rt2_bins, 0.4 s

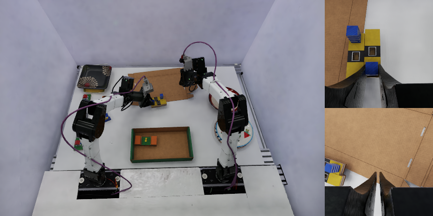R 512 -128 124, 60 49 -63, 49 -85 -20, 4. L 413 39 72, 18 -89 -43, -98 -21 4, 18. Camera -158 4 953, 51 -2 -86, -3 -100 1

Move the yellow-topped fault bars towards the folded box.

0 100 60 124 107 162 71 244 90 107 124 129 127 126 255
